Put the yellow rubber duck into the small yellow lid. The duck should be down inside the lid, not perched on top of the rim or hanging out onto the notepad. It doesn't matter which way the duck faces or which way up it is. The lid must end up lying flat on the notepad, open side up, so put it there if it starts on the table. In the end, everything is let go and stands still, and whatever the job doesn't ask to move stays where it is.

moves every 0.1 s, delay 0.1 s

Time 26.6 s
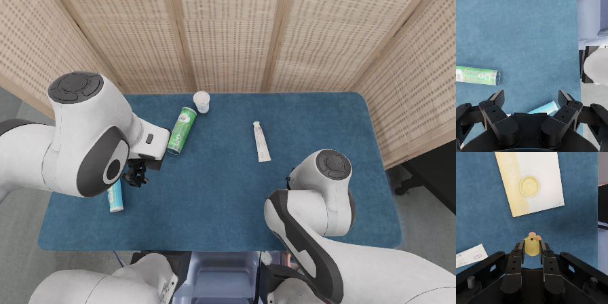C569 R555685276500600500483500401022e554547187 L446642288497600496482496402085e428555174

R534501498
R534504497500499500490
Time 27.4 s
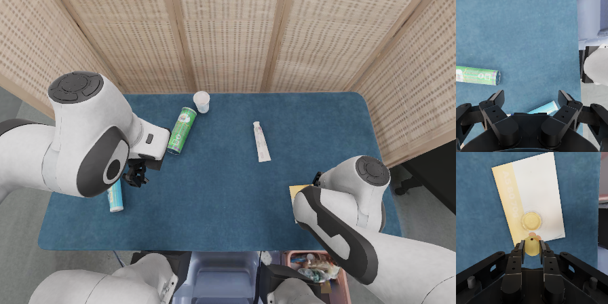C569 R575690274500600500484500401022e558547191 L446642288497600496482496402085e428555174

R506508502
R503508502
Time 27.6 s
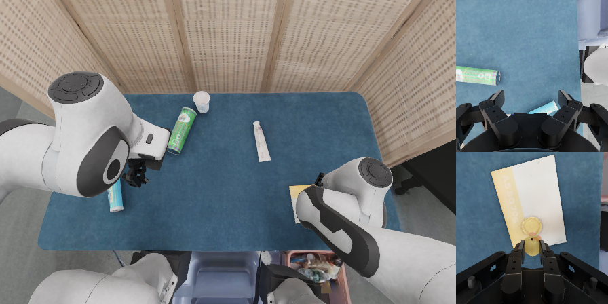C569 R577691274500600500484500401022e558547194 L446642288497600496482496402085e428555174

R503509501
R503508501
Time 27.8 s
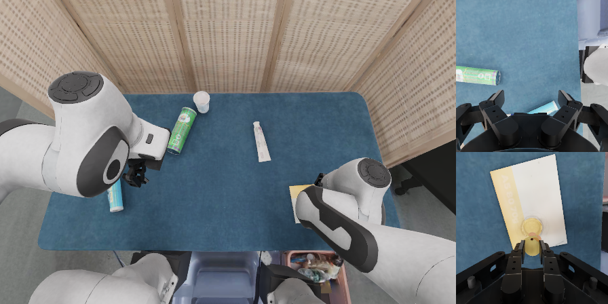C569 R577693274500600500484500401022e559548196 L446642288497600496482496402085e428555174

R503508501
R502508501
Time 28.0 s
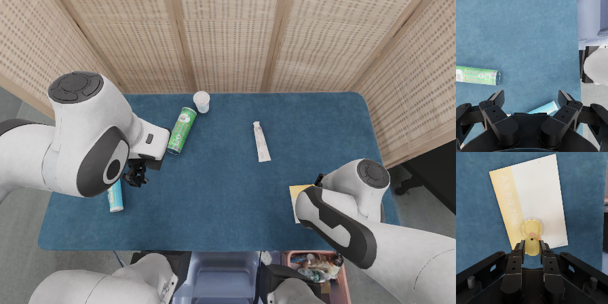C569 R578694274500600500484500401022e559548198 L446642288497600496482496402085e428555174

R502506501
R501502501
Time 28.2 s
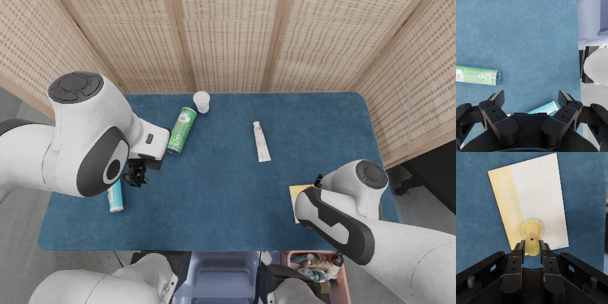C569 R578696274500600500484500401022e560548199 L446642288497600496482496402085e428555174

hold
hold
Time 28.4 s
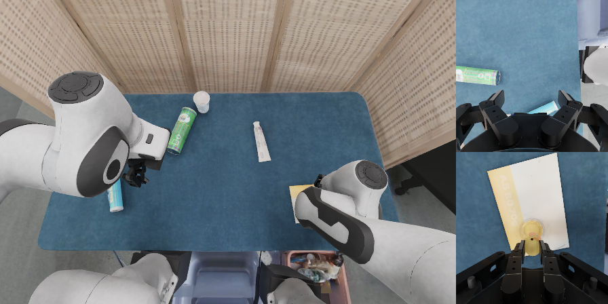C569 R578696274500600500484500401022e560548200 L446642288497600496482496402085e428555174

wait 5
R504511500
R507518500
R507520500
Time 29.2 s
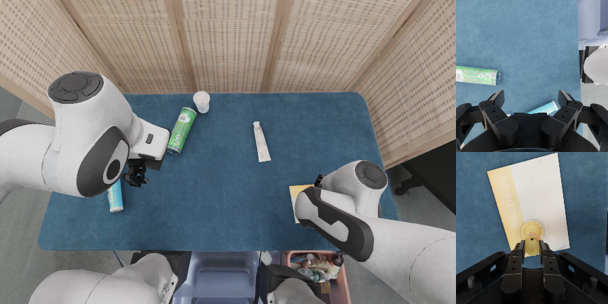C569 R579698274500600500484500401022e560548202 L446642288497600496482496402085e428555174

R503514501
R500509501
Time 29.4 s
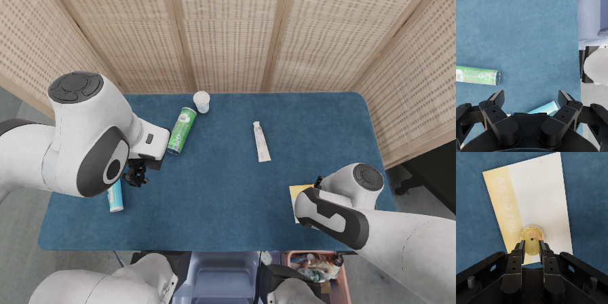C569 R580702274500600500484500401022e562550208 L446642288497600496482496402085e428555174

R500510500
R500509501
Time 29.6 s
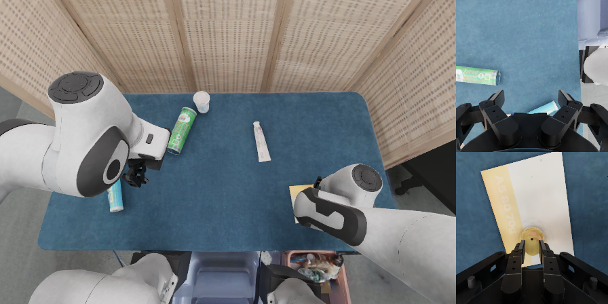C569 R581704274500600500484500401022e562550210 L446642288497600496482496402085e428555174

R500507501
R499506501
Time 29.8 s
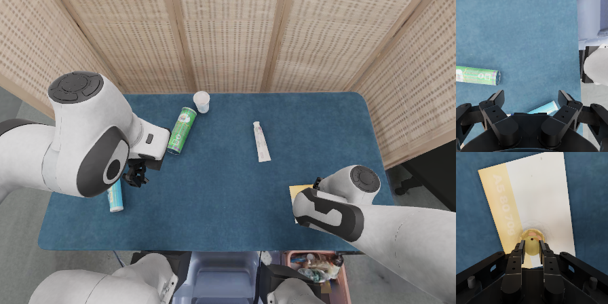C569 R581706274500600500484500401022e563551212 L446642288497600496482496402085e428555174

R499507500
R499508501
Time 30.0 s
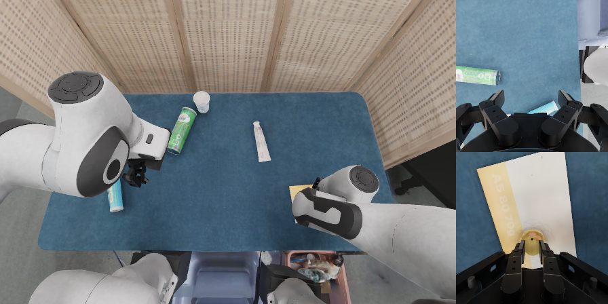C569 R581707274500600500484500401022e563551214 L446642288497600496482496402085e428555174

R500505501
R500502501
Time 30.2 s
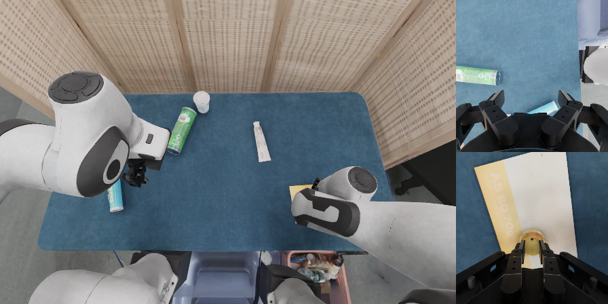C569 R581708274500600500484500401022e563552215 L446642288497600496482496402085e428555174

R500502501
R500502501
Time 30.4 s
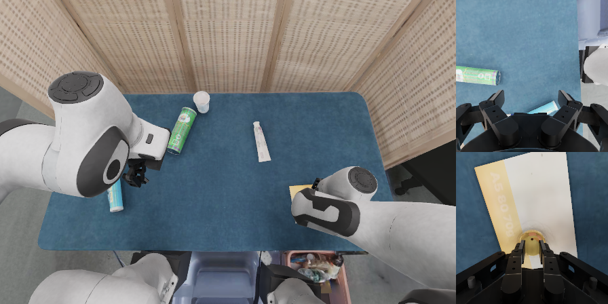C569 R581708274500600500484500401022e563552215 L446642288497600496482496402085e428555174

R499502501
R499502501
R500502501
R499502501
R499502501
R499502501
R500502501
R500502501
R499502501
R499502501
R500502501499500500533
R500502501499500500533
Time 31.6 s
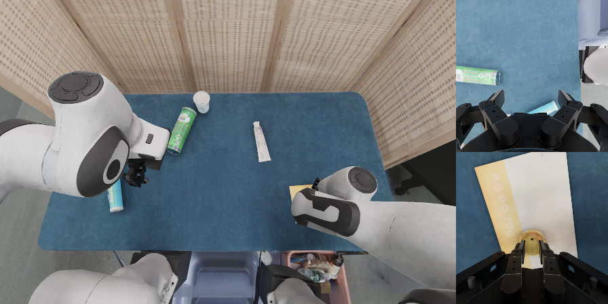C569 R581708274500600500484500401022e563552215 L446642288497600496482496402085e428555174

R499502501500500500533
R499501500500500500524
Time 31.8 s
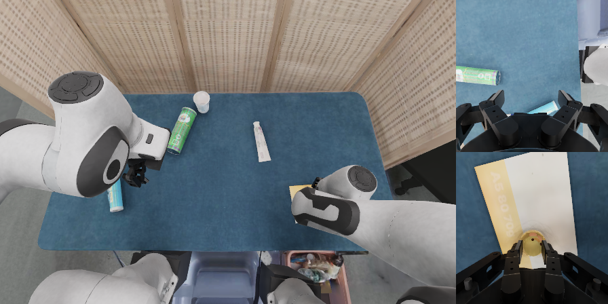C569 R581709274500600499484499401035e563552216 L446642288497600496482496402085e428555174

R499500499500500500516
R500499500500500500507
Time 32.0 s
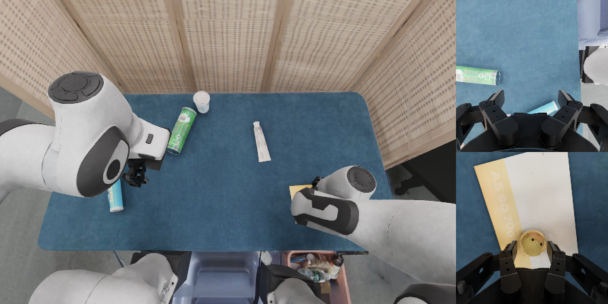C569 R580709274500600500484500401052e563552216 L446642288497600496482496402085e428555174

hold
hold
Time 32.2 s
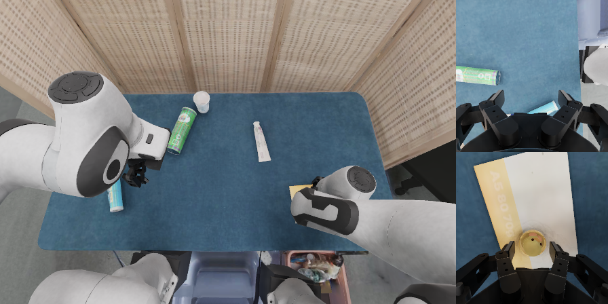C569 R580709274500600500484500401055e563552216 L446642288497600496482496402085e428555174

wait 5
R500486500500500500515
R500472500500500500515
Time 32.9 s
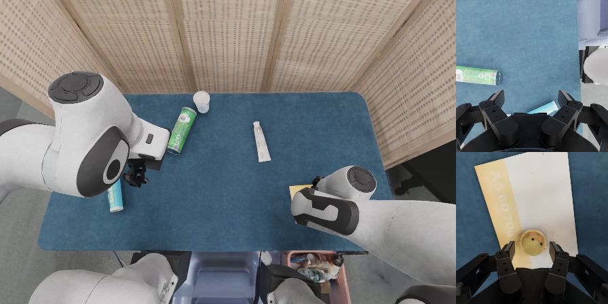C569 R580708274500600500484500401057e563552215 L446642288497600496482496402085e428555174

R500455499500500500527
R500451498500500500518
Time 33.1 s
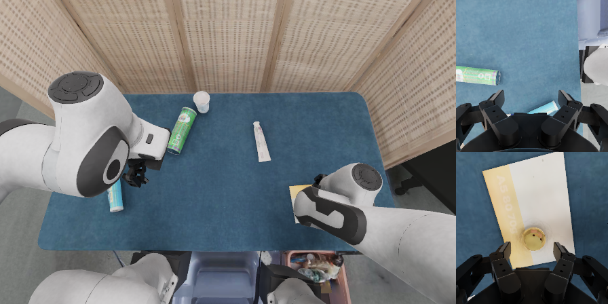C569 R581701274500600500484500401069e562549207 L446642288497600496482496402085e428555174

R500457499499501500515
R500463500499501500509
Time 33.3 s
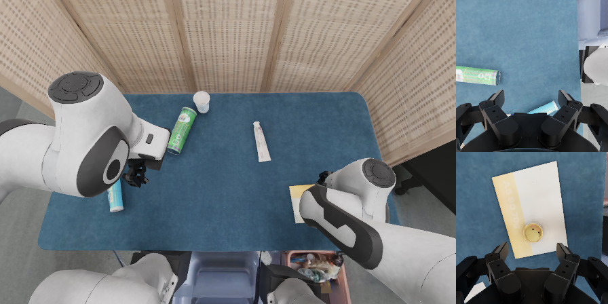C569 R581691274500600500484500401081e559547195 L446642288497600496482496402085e428555174

R500482500
R499495500
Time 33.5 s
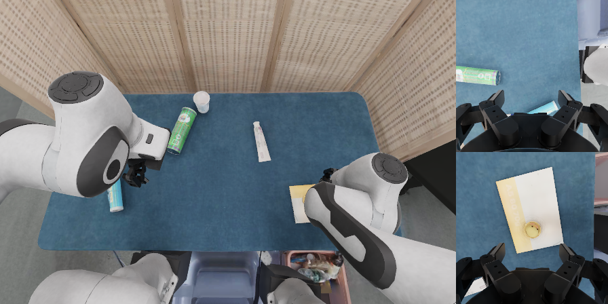C569 R581684274500600500484500401085e558547187 L446642288497600496482496402085e428555174

R500504499
R500502502
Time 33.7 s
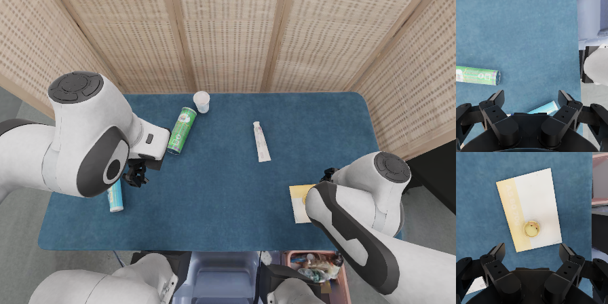C569 R580684274500600499484499401085e557547186 L446642288497600496482496402085e428555174

R500501502
hold
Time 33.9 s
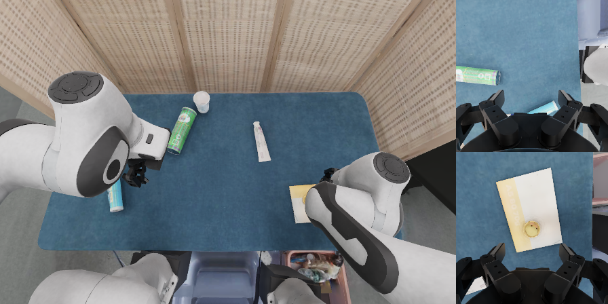C569 R581684274500600499484499401085e557547186 L446642288497600496482496402085e428555174

hold
hold
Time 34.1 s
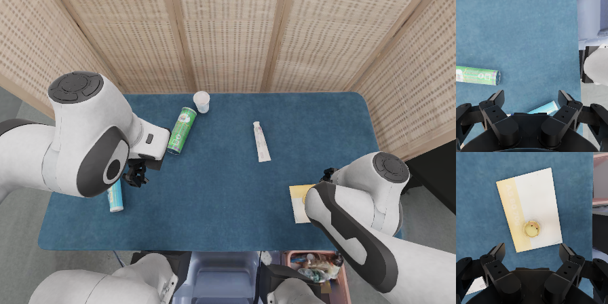C569 R580684274500600499484499401085e558547187 L446642288497600496482496402085e428555174

hold
hold
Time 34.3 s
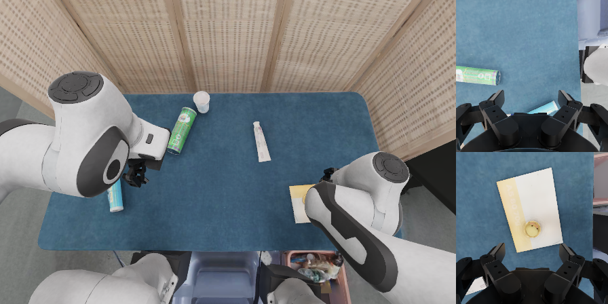C569 R580684274500600499484500401085e558547187 L446642288497600496482496402085e428555174

hold
hold
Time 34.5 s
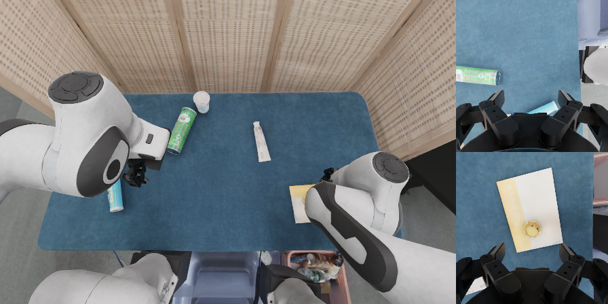C569 R580684274500600499484499401085e558547187 L446642288497600496482496402085e428555174

hold
hold
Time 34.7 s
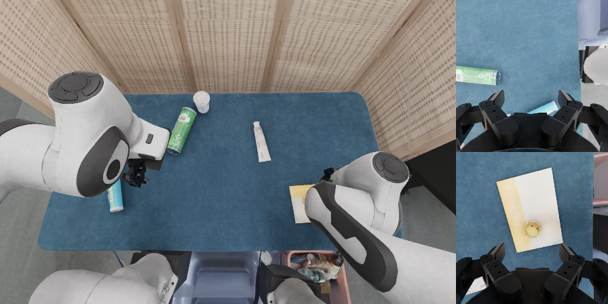C569 R580684274500600499484499401085e558547187 L446642288497600496482496402085e428555174

hold
hold
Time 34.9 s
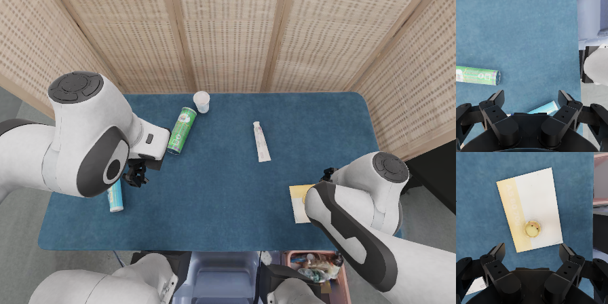C569 R580684274500600499484499401085e558547187 L446642288497600496482496402085e428555174

hold
hold
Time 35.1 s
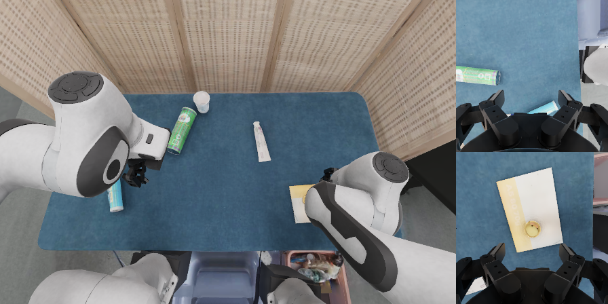C569 R580684274500600499484499401085e558547187 L446642288497600496482496402085e428555174

hold
hold
